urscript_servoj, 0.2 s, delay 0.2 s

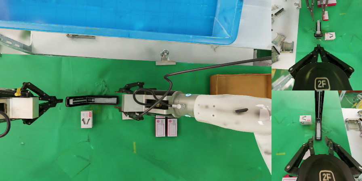R joints 93 -65 -84 43 -55 -58 -2, 428 -6 36, 3 67 -74, 100 -4 0, 47. L joints -106 57 78 -19 66 89 22, 433 181 92, 0 -56 -83, -100 3 -2, 0. Camera 467 -11 679, -1 -9 -100, -2 -100 9
servoj([1.6211, -1.1281, -1.4704, 0.7459, -0.9558, -1.0181, -0.0432]) # right
rq_move(130) # right
servoj([-1.8552, 0.9864, 1.3549, -0.3250, 1.1474, 1.5489, 0.3776]) # left
rq_move(255) # left

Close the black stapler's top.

servoj([1.5800, -1.1696, -1.4722, 0.7204, -0.9615, -0.9746, -0.0536]) # right
rq_move(131) # right
